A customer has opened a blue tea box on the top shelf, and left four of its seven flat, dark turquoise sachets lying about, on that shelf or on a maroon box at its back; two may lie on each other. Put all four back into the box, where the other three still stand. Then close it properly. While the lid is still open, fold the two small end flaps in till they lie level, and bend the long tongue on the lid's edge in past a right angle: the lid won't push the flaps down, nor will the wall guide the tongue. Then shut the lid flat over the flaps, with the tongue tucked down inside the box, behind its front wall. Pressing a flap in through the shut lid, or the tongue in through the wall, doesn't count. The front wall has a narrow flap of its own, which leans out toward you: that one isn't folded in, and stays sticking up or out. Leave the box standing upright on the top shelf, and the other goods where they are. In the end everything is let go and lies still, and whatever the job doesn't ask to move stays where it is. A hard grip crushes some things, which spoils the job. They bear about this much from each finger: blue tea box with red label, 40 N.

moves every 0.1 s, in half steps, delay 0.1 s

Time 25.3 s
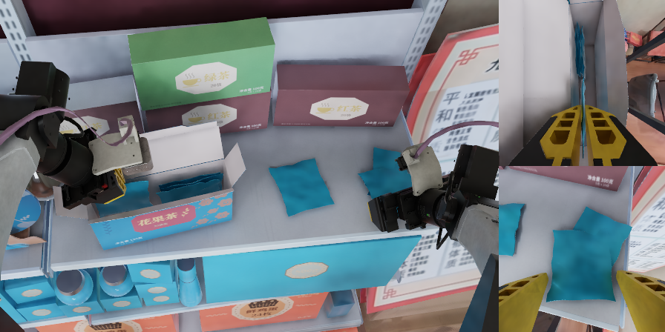C559 R578710356478579557594502535094 L461681343545588515525504403004

R500512496 L500516504492498493500
R501508497 L499516503493498495500
R502504499 L501512502495500496500
hold
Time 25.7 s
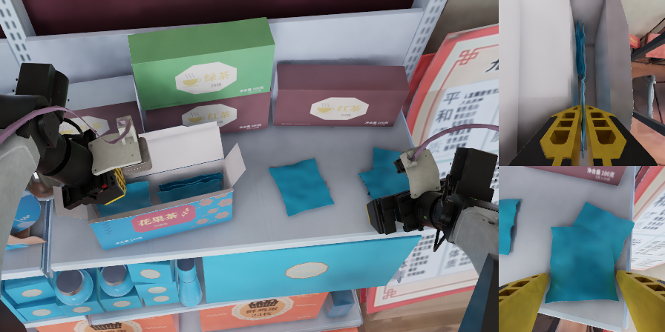C559 R578711355480580556594501533094 L460683344547587513526501403004

hold
hold
hold
hold
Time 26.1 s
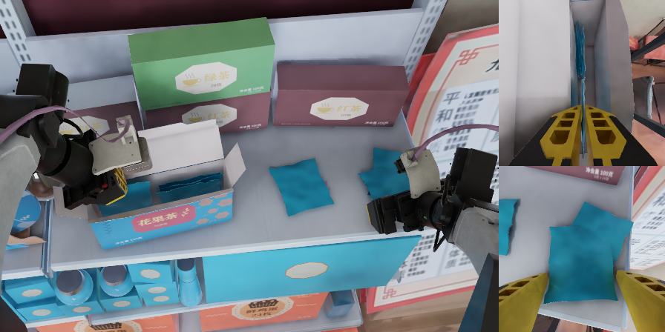C559 R578712355480580556595500533094 L461683344548587513525500403004

hold
R497500499501498502495 L497500499498500501514
R499500498501498502495 L498500501500500500506
R497500499501498502494
R498500501501498502494
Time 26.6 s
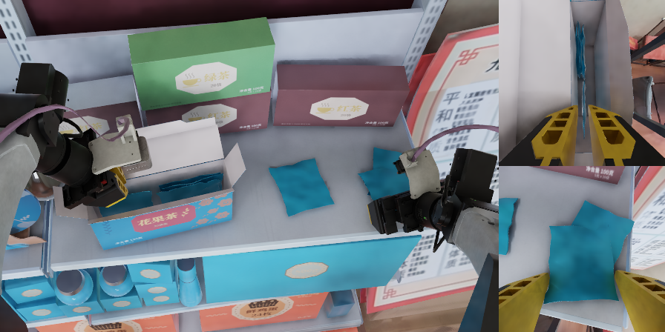C559 R578712355480580556595501533090 L461683344548587512526500403014

R498498501501498502494
R498498501501500502494
R498498501500500500495
R498498501500500500494
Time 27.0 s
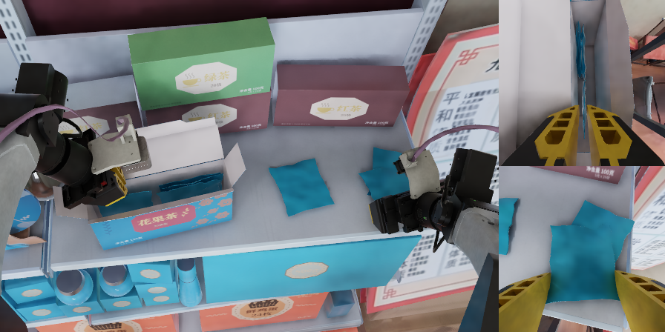C559 R578712355480580556594501533083 L461683344548587512526500403010

R500498500500500500495
R500498500500500500495
R501490497500500500507 L501490497503500501500
R502482495 L500480496505500502500
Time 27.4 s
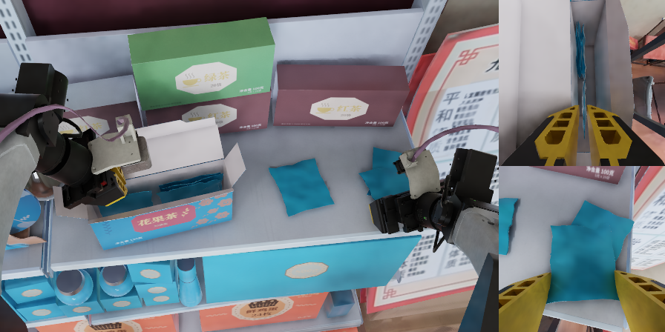C559 R578712355480580556594501533083 L461683344548587512525500403010

R499456485501498502500 L500450491513500500500
R497432477503496501500 L501422484521500501500
R476414472508490503500 L502408481521496496500
R460402475517486503500 L502406481519492493500
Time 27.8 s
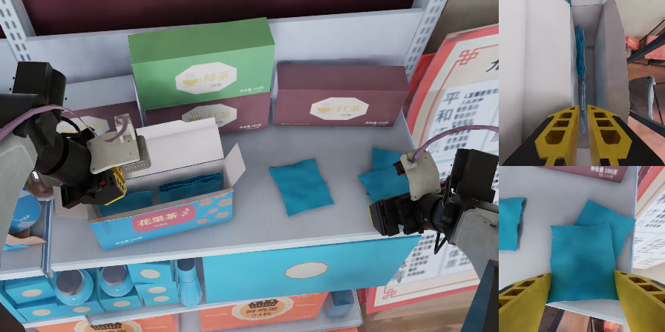C559 R576709353478581555594502534083 L461679344548586515525503403010

R453412479518484504500 L502424481511490490500
R440426475517480507500 L501446484499486485500
R428440469515478508500 L502458486490484480500
R422442466515478508500 L503458485486480478500
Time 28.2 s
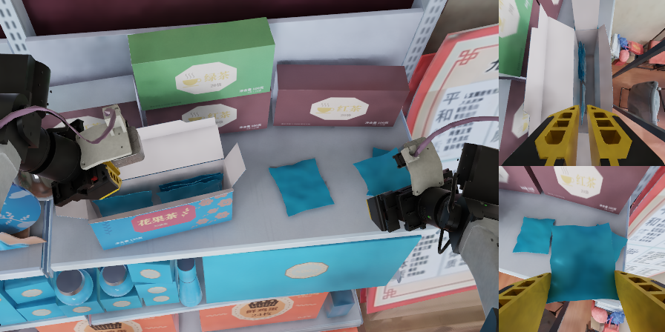C559 R570696351473574561592500540083 L460671342551583520529506405010

R444454475512484505500 L505462488491484482500
R447448480514484506500 L508470489488484481500
R443448477514484506500 L508470489487484480500
R430442473517482507500 L506468490485482479500
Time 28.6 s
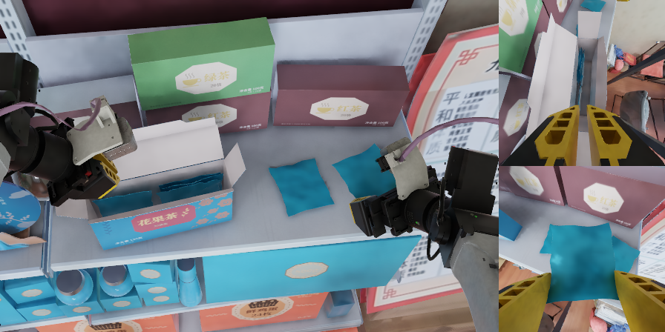C559 R561689348465569563587500549083 L461668341557580520536497407010

R446450478514486506500 L505470493489486483500
R448448482514488506500 L505472493488486481507
R443448482514486506500 L506476495485484479507
R430442477517484507500 L504474494481482476500
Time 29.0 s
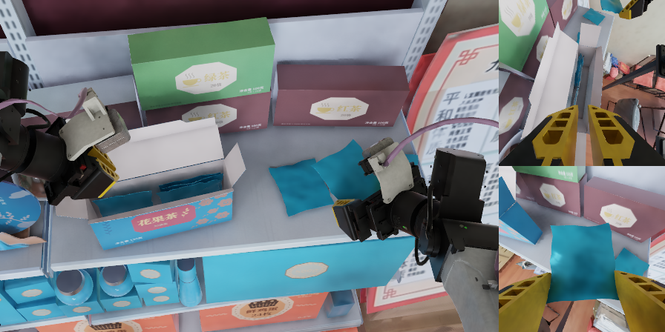C559 R552683345457564564582499557083 L461665340562576519542489410015

R448450482514488506500 L503478496485486483500
R450448485517488507500 L505480497484486481500
R444448488517488507500 L507482496483484480500
R430442486522484507500 L505480497479482477500
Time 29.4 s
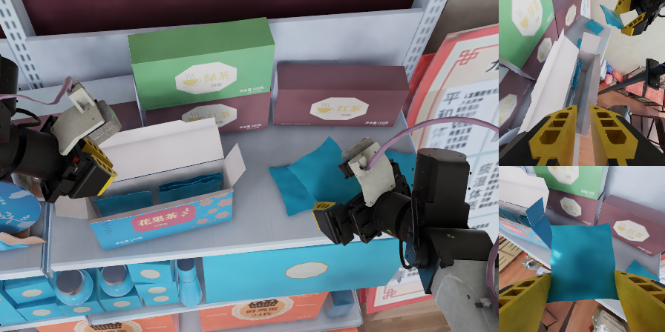C559 R542677342450559563577498563083 L461663340567572519546480414016

R420434485524482508500 L504478498478482475508
R421434487525484510500 L504476498477482473508
R423436490525484510500 L506476499477482473500
R422442493525486510500 L506474499477482473500
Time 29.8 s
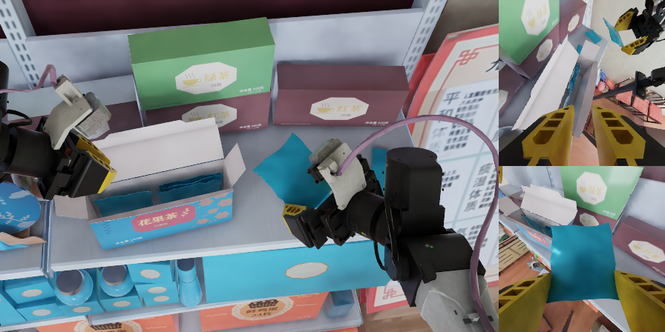C559 R528671339440552561569495572083 L460661340573566519551467420024

R424444496525488510500 L506472499477482473500
R423444499527488509500 L504472500477482473500
R424450505527490509500 L503472501477480473505
R422456511526490507500 L504472503477482473505
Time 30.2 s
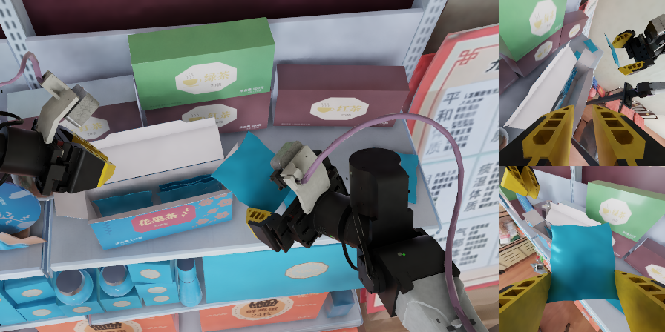C559 R515666336431546557560492579083 L461659340578560519552455428024

R421462516526490507500 L504472503479482472500
R421464521527492509500 L504472503479482472500
R418460524530492510500 L504474503479482472500
R422454529531492511500 L503474501480484474500
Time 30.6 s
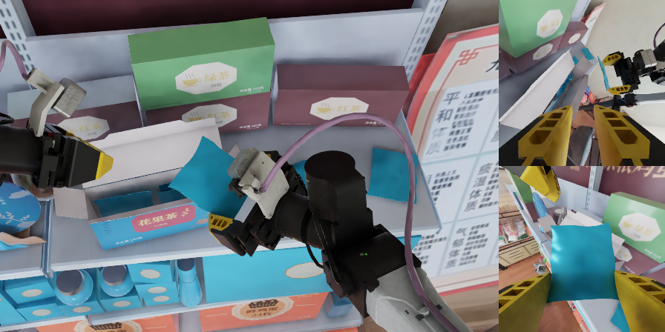C559 R499667335424541550550487586083 L460655340583551521552440439029

R445450528528498510500 L504474500485488480500
R456448529526500511500 L504470498489490483500
R462450526526500511500 L504472498492490484500
R459454525523498510500 L503474496493490486500
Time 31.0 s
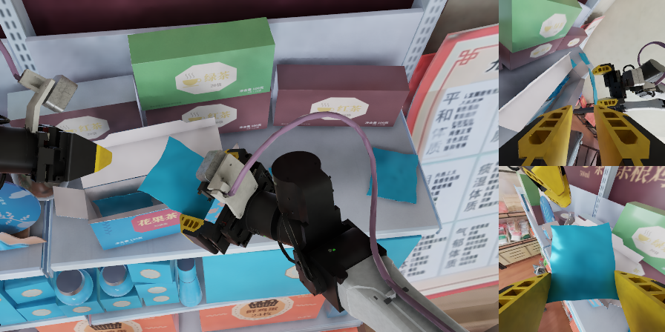C559 R489668336420536548545483588083 L460654341586545522550431448029

R463460524522500509500 L503474496495492489500
R471458522520500508500 L502466495498494492500
R477456521520502508500 L504462494503494492500
R480456522520502508500 L503464492503494492500
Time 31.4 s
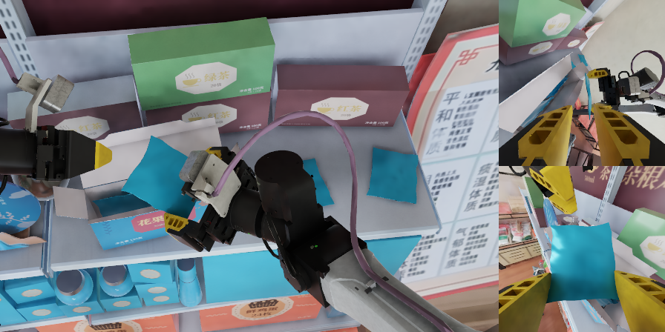C559 R484668337418534546542482589083 L460655342588543522548425454029

R479458520520502508500 L503464492504494494500
R479462520517502507500 L503464492504496494500
R479462520517502507500 L503466492504496494500
R485458519517504507500 L503468492504498495500
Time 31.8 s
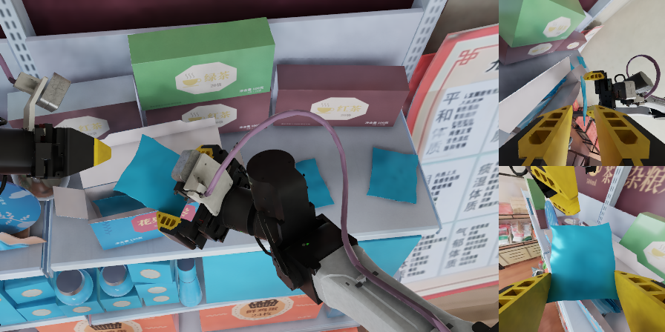C559 R481669338416532545540480589083 L460654342588540524547423457029

R490458516517504507500 L502470490
R497458515516504505500 L503470489
R497458515514506506500 L503472489
R497460515513506504500 L502474490
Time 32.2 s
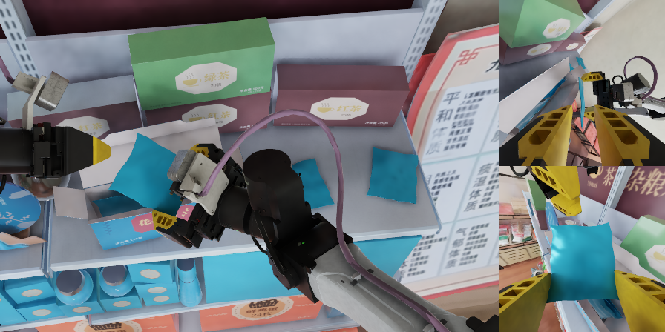C559 R480668338416531545540479589083 L460653342589539524546422457029

R497460515513506504500 L502482495
R498464514512504505500 L500494500
R500476509509504504500 L499502503
R502490504 L499504503
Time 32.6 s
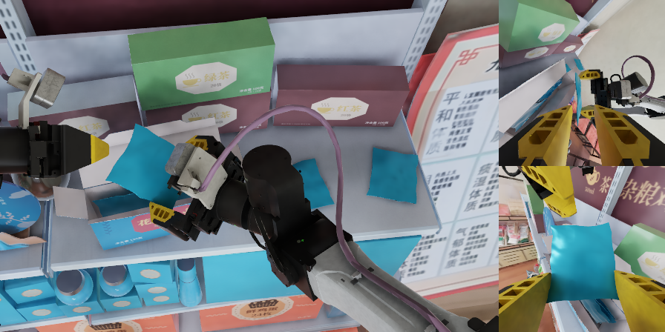C559 R479664340416527547541476588083 L461649340589538525546423455029

R503496501 L499504503
L499504503
L499504503
hold
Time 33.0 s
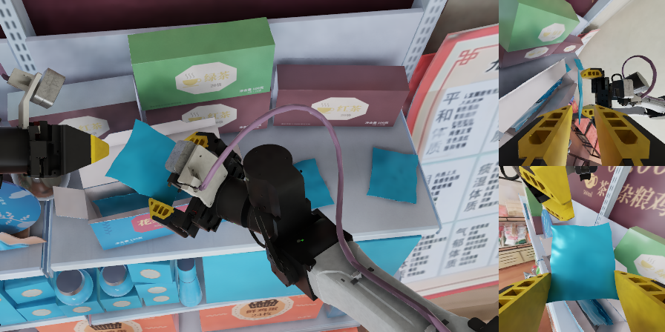C559 R479663340416526548542474587083 L461649340589538525546423455029

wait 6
L507506505
L515510508
L535520516498498501495
L553528520499498503495
L548516514
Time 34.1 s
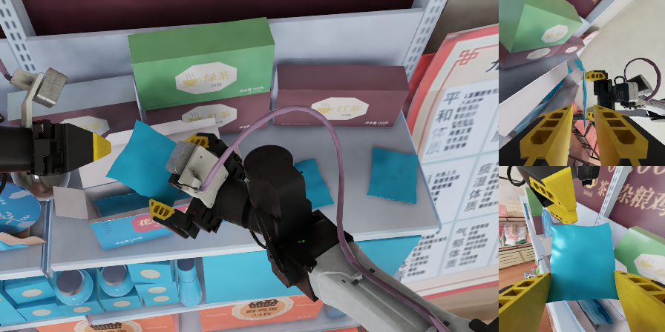C559 R479663340416526548542474587083 L462652342589538526545422457026

L531494509507500505500
L509482504510498506495
L500484500507496505495
L501486497507498505491
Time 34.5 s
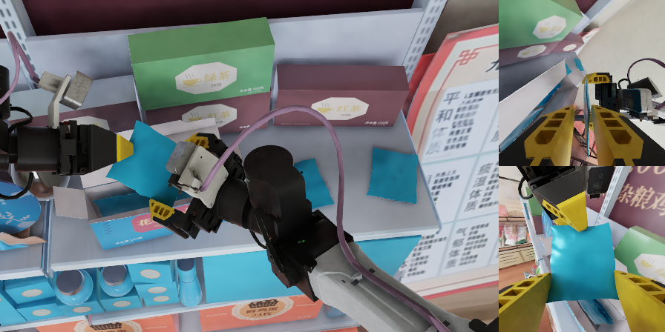C559 R479664340416526548542474587083 L467655344590537524544421457021

L502486495505498506491
L502490495505498504492
L500498496502500504495
L499506498499500503495
